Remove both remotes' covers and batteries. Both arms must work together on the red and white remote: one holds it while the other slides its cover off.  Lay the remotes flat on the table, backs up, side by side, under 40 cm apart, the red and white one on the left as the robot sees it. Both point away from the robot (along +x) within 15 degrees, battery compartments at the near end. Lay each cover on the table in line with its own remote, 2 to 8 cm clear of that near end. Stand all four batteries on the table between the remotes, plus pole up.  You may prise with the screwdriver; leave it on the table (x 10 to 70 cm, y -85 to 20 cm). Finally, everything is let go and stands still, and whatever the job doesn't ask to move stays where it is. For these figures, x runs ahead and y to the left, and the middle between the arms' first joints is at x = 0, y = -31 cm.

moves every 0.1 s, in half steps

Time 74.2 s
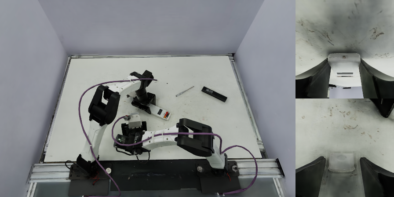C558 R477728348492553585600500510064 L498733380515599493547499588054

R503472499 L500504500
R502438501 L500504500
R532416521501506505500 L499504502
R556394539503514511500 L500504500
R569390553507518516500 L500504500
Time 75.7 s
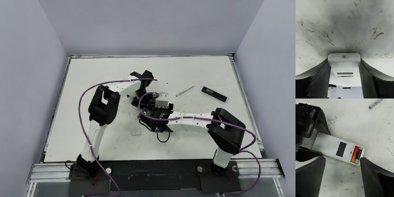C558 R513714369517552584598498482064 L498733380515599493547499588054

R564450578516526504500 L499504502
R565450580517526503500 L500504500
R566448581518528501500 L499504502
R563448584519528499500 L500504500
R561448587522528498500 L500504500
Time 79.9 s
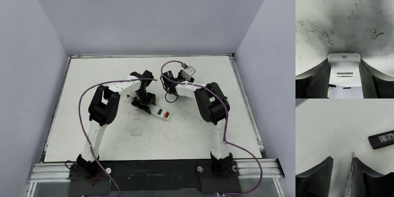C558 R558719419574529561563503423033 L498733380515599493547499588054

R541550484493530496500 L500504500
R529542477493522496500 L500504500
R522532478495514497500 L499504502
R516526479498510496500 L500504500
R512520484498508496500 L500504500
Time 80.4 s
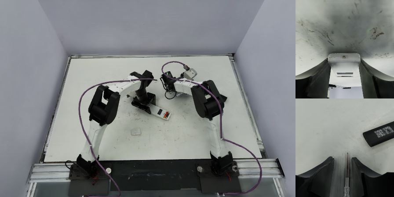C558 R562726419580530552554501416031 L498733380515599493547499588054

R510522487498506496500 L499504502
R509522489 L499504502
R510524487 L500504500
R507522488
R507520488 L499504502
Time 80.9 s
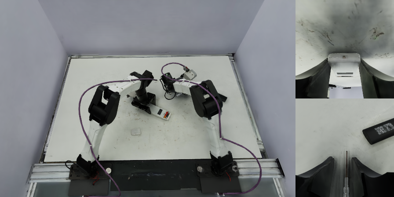C558 R562729418580530551553501416031 L498733380515599493547499588054

R507516488 L500504500
R508512491 L500504500
R508508491 L500504500
R508508491 L499504502
R506508490 L500504500
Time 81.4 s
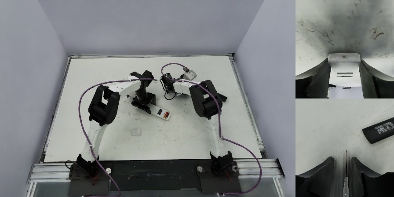C558 R562729418581530551553501415031 L498733380515599493547499588054

R506510490
R506510490 L500504500
R506508490 L500504500
R505506491 L499504502
R505506491 L499504502
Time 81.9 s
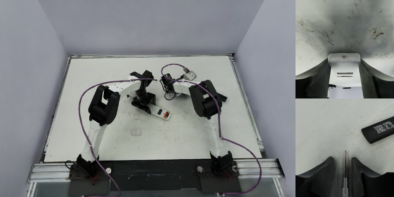C558 R563730418581529550552501415031 L498733380515599493547499588054

R504506493
R501506494 L500504500
R500506496
R500506496 L500504500
R499506497 L500504500
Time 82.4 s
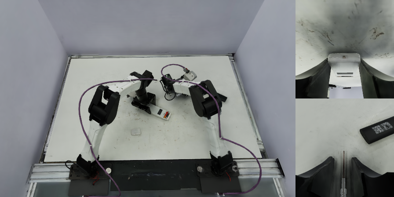C558 R563730417582528550552500415031 L498733380515599493547499588054

R499506497 L500504500
R498506499
R498504499
R498506499 L500504500
R498506499
R498504499 L499504502
R498504499 L500504500
R498504499 L500504500
R498504499499498502469
R498504499499498502469
R495504501501498505481 L499504502
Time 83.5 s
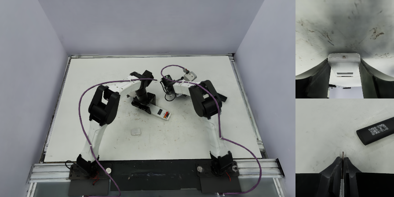C558 R565730416583526549552497414002 L498733380515599493547499588054

R492502507502498508500 L499504502
R492502507502498508500
R492502507502498508500
R492502507502498508499 L500504500
R492502507502498508499
R492502507502498508499
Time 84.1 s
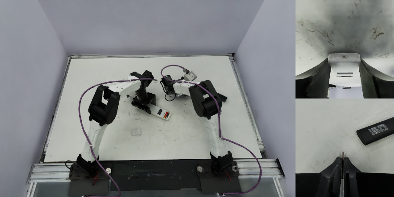C558 R565730416583526549552497414002 L498733380515599493547499588054

R492502507502498508499
R492502507502498508499 L499504502
R492502507502498508499 L499504502
R492502507502498508499 L500504500
R490502506502498508499
R490502506502498508499 L500504500
R492502507502498508499
R492502507502500508499 L500504500
R493502505502500508499
R493502505503500506499
R495502504501500505499
R495502504501500505499 L499504502
R495502504501500505499
R493502505501500505499 L500504500
R493502505501500505499
R494502503501500505499
R495502504501500505499
R495502504501500505499
R495472504501500505499
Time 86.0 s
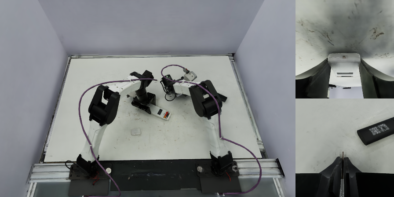C558 R564730416583527549552498415002 L498733380515599493547499588054

R494440503501500505499 L500504500
R486414492496498516499
R479386481491498520499 L499504502
R472376468488498525499 L499504502
R469370462489498528499
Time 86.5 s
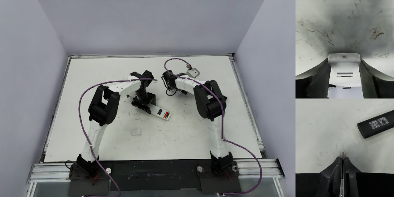C558 R560725414574547547554499416002 L498733380515599493547499588054

R468384452486498529499 L500504500
R467402444481496529499 L500504500
R465424441479496529499
R465436441479494529499 L500504500
R465442444480494530499 L500504500
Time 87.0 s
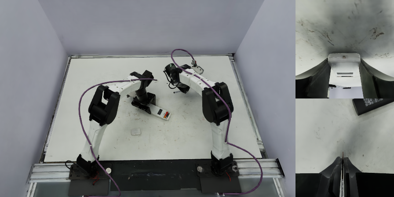C558 R552718403556574538557499418002 L498733380515599493547499588054

R465442448482494531499
R466444451482494531499 L500504500
R470444451482496531499 L500504500
R474446453482496531499
R477448455484496532499 L499504502
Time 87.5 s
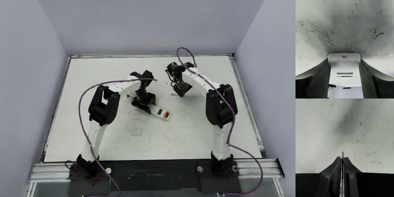C558 R542717392531592524560500420002 L498733380515599493547499588054

R477448455484494532499 L500504500
R480452454483494534499 L500504500
R482460446479492532499 L500504500
R483470442478490531499
R483476437476488530499
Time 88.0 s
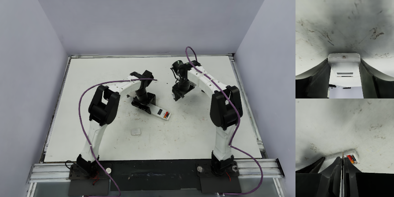C558 R533714384502600509560506420002 L498733380515599493547499588054

R483476437475488532499
R482478439477488533499 L499504502
R481480441477488533499 L499504502
R479486440477488533499
R475490442478488534499 L500504500
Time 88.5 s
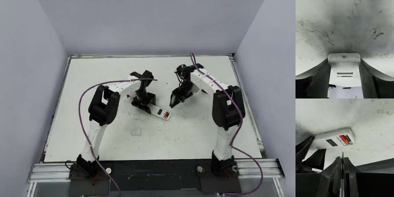C558 R527715373475596489561507421002 L498733380515599493547499588054

R475494442480488535499
R472496447482490536499 L500504500
R484490468491492525499 L500504500
R494486487500492512499
R504486500508494502499 L500504500
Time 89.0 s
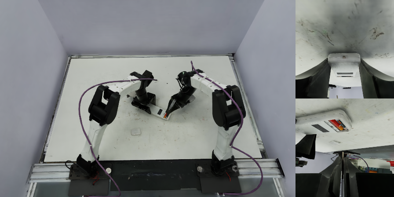C558 R521715365456586476561509421002 L498733380515599493547499588054

R509506505505494496499
R510520506502494492499
R513530505499494490499
R514532503497496489499 L499504502
R514536503495496488499
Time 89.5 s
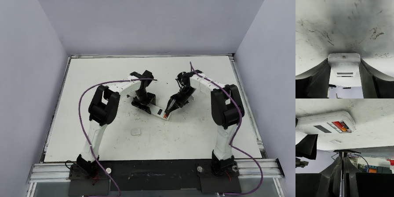C558 R520717365454585475561510422002 L498733380515599493547499588054

R516532504498496487499
R516532504498494487499
R516532504498494487499
R516532504496494486499
R515530506498496487499
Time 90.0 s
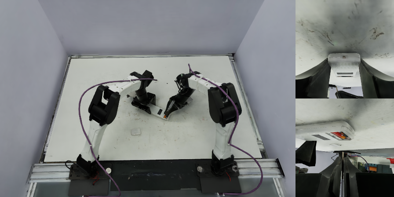C558 R519721365454584471562507422002 L498733380515599493547499588054

R515522506500496488499
R514516508502496488499
R517512507502494488499 L500504500
R517510507502494488499
R518510505502494488499
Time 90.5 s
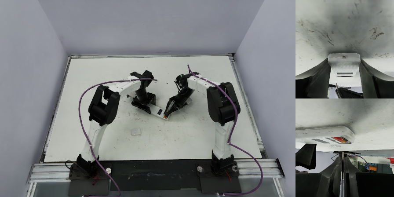C558 R519723365454584471562507422002 L498733380515599493547499588054

R517508507502496488499 L500504500
R517506507502496488499 L499504502
R516506504502496488499 L500504500
R513506501501498489499
R511506497499498493499
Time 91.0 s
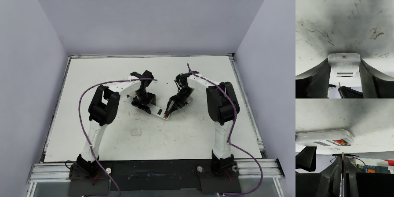C558 R521723366458586471563505423002 L498733380515599493547499588054

R506502497
R501500498 L500504500
hold
L499504502
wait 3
R497506501 L500504500
R496512502
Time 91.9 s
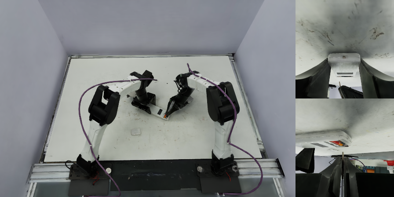C558 R521724366459586470564504423002 L498733380515599493547499588054

R498516503 L500504500
R498520503 L500504500
R498520503
R498522503
R498518499
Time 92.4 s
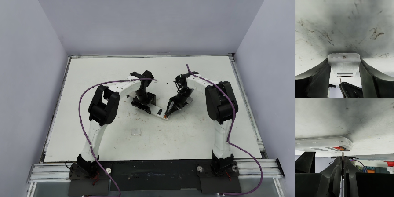C558 R521726367459586471564504423002 L498733380515599493547499588054

R499516497
R501512494
R502512492
R502512492 L500504500
R502510492
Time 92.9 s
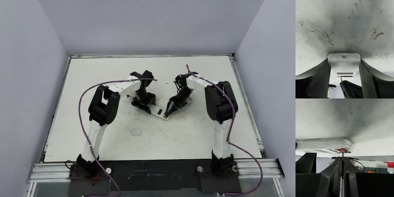C558 R521727367459587471564505423002 L498733380515599493547499588054

R502510492
R501506494 L500504500
R500504496 L500504500
L500504500
L500504500
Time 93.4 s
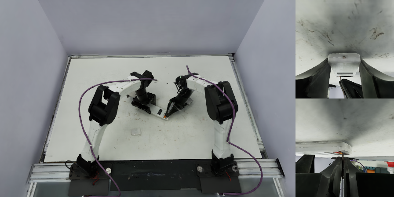C558 R521728366459586471564504423002 L498733380515599493547499588054

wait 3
R497500494
R494500490
R493500484
R490500481
R492498482 L500504500
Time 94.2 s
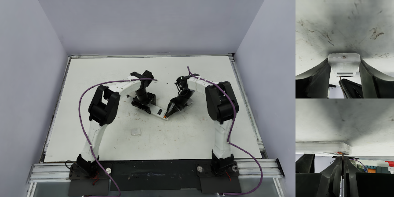C558 R521728366457585471563506422002 L498733380515599493548499588054

R492500482
R491498483
R493500484 L500504500
R493498484
R493498484
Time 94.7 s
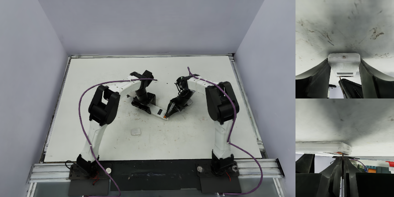C558 R521728366456585472562506422002 L498733380515599493548499588054

R493498484 L500504500
R494500487
R495500488
R499500493 L500504500
L501504503
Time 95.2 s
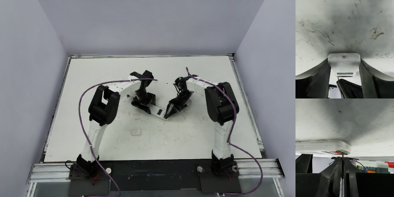C558 R520728364458586472563505423002 L498733379515599493548499588054

L501504503
L502504501
L502504501
L501504503
L501504503
R499506497 L501504503
R498512499 L502504501
R497516501499502497499 L502504501
R497522501 L501504503
R496522502 L501504503
R495526501 L502504501
R494532503499500497499 L502504501
R494532503 L501504503
